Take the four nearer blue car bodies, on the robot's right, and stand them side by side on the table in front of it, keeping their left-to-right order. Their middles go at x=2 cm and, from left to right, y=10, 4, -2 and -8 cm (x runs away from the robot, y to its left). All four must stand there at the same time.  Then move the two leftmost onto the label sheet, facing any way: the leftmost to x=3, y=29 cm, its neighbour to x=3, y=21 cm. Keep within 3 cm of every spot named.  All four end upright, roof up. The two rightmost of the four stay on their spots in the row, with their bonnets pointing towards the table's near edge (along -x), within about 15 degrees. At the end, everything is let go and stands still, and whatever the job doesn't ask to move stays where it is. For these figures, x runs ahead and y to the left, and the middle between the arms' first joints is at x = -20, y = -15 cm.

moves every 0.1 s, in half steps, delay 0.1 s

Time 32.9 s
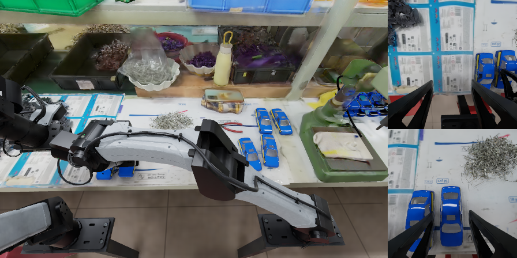C551 R453631327498581559600501502065 L408618325501594533600498501070

R504508499
R504508499
R500496500500500500500
R497480502501500504500
R505450504502500506500
R518420504
R542416505498500501500
R561414506494498499500
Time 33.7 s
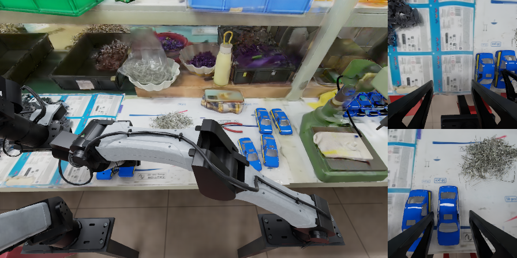C551 R455630326500581559600499502065 L408618325501594533600498501070

R573428506494498502500
R580450511494498505500
R581466510492498506500
R582472507491496507500
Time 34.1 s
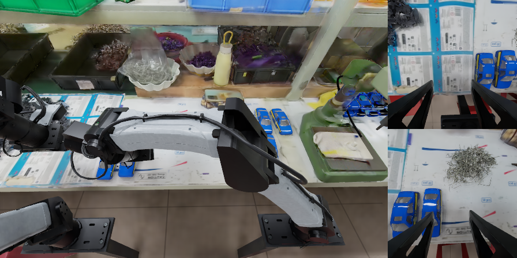C551 R467624327503582557600495503065 L408618325501594533600498501070

R579472504491496507500
R581472503491496507500
R579474504491496507500
R579476504489494509500
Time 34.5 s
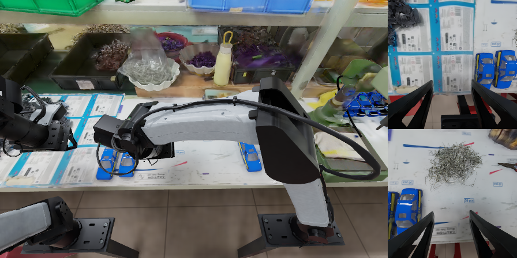C551 R482623328503584554600494504065 L408618325501594533600498501070

R578478503489494509500
R578478503489494509500
R576480499490492510500
R576482499490492510500
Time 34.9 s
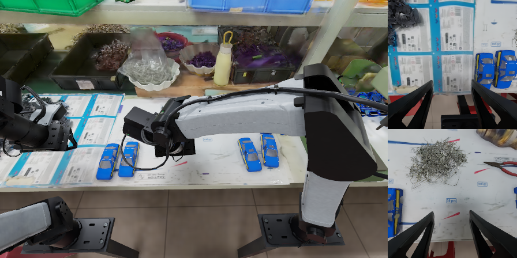C551 R496623328502586551600494505065 L408618325501594533600498501070

R576484499491492507500
R576486499491492507500
R574488501491492507500
R576488499489492509500
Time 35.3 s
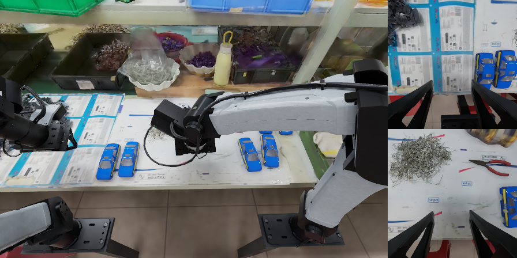C551 R510623329502588547600495507065 L408618325501594533600498501070

R574490501489492509500
R573492499489490509500
R572492498492490509500
R570494496492490509500
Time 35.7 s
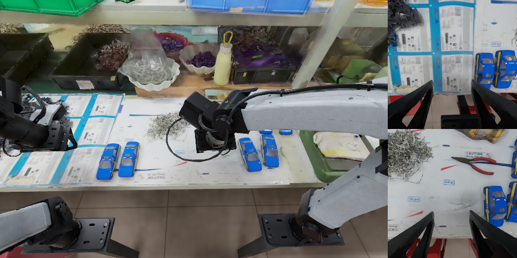C551 R524623330501591542600495508065 L408618325501594533600498501070

R569492497492490509500
R569494497493490508500
R570496496493488508500
R570498496493488508500
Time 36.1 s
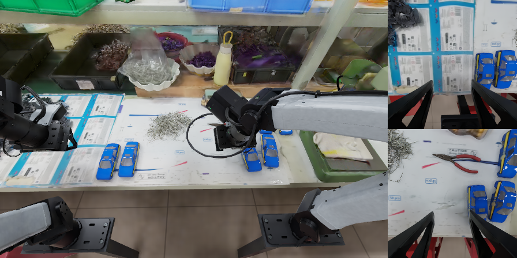C551 R538623330501592539600496508065 L408618325501594533600498501070

R565498495493488508500
R554500494495488506500
R535500493496488508500
R527504492496488508500
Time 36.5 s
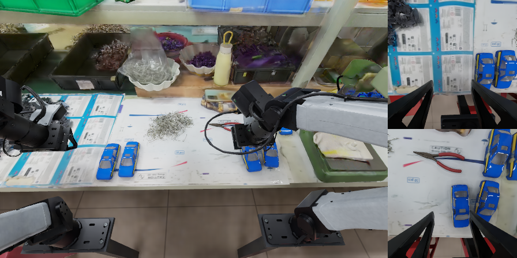C551 R550623331500593536599496509065 L408618325501594533600498501070

R524506492496490508500
R519506492499492508500
R511506494500492510500
R505506496502494509500
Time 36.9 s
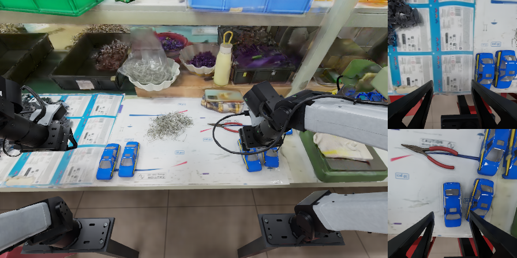C551 R556624330500594534599496512065 L408618325501594533600498501070

R503508498502494509500
R500506497502496509500
R498506497503496510500
R494508499503498510500
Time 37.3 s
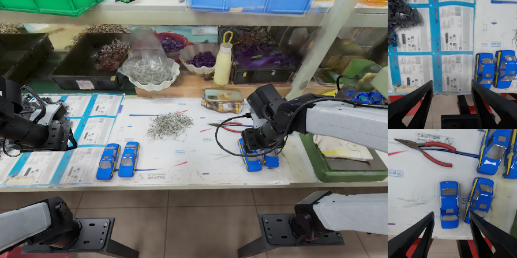C551 R557627330500594533599496513065 L408618325501594533600498501070

R493506498503498510500
R493502498502498509500
R493498498502498509500
R493498498502498509500
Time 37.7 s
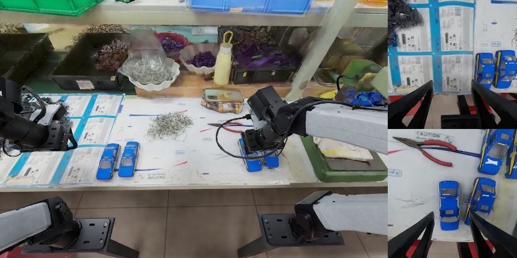C551 R557628330499594534599496514065 L408618325501594533600498501070

R493498498502498509500
R493498498502498509500
R494496499502500509500
R496496501
hold
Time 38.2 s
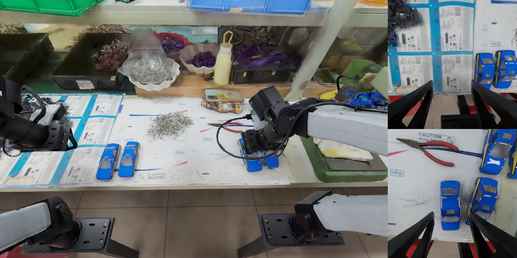C551 R557628330496594534599499514065 L408618325501594533600498501070

hold
hold
hold
hold
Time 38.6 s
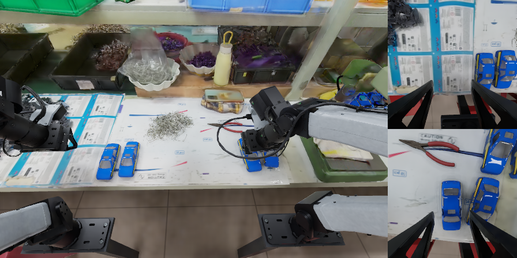C551 R557628330495594534599500514065 L408618325501594533600498501070

R500514500
R497528500
R499528496498502497500
R501530494
R500530497
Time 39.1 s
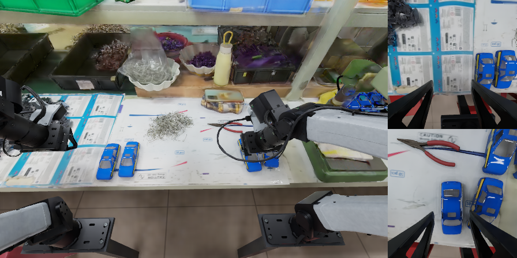C551 R556630331494593536599501514066 L408618325501594533600498501070

R502528496
R502526496
R502524496
R502524496
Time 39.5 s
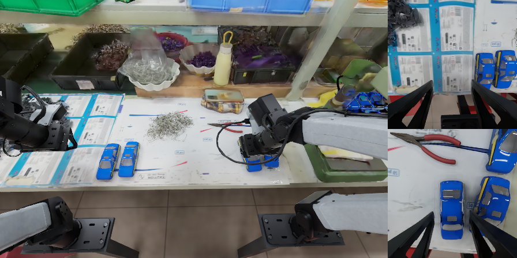C551 R556634331494593536599501514066 L408618325501594533600498501070

R502524496
R502524496
R502518496
R502514493
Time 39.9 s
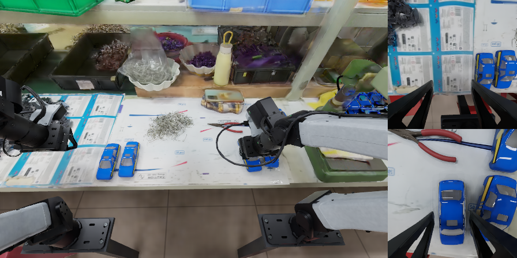C551 R556636331494593536599501514066 L408618325501594533600498501070

R502508496
R500508497
R500508497
R500508497
R502504499
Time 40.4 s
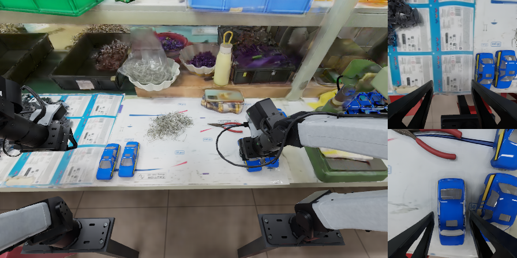C551 R556637330495594535599501514066 L408618325501594533600498501070

hold
hold
hold
R500500500500500500461
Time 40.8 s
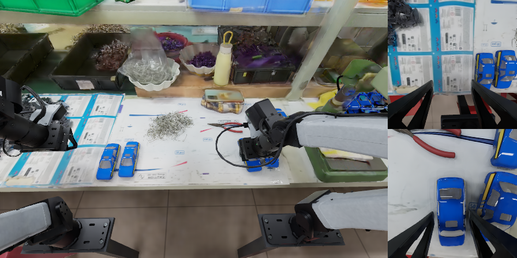C551 R557638330496594534599500513066 L408618325501594533600498501070

R498500501500500500461
R498500501500500500476
R498500501500500500476
R498500501501500502476
R496486508
R493472513
R477446513
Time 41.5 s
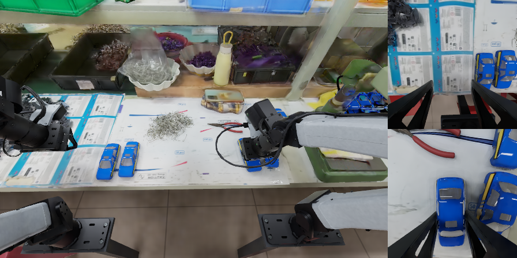C551 R557637330496594534599499512051 L408618325501594533600498501070

R461422515
R437428516508502504490
R425446515509506505490
R421468509505508504490
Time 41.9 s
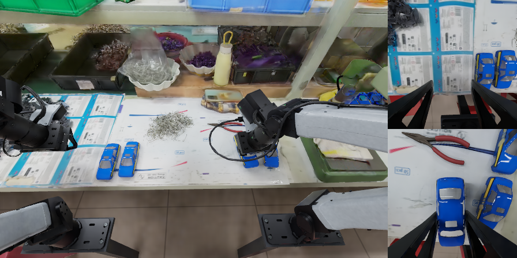C551 R550630330496594533599499516051 L408618325501594533600498501070

R424480503504512502490
R422482505504514502490
R422480507505514504490
R421480509507514502490
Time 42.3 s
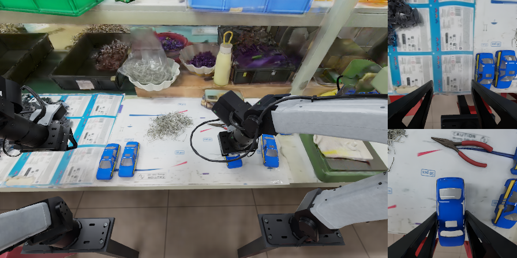C551 R536629329496595532599499515051 L408618325501594533600498501070

R421482506507514502490
R421482506507514502490
R421482506505514504490
R419480507505512504490
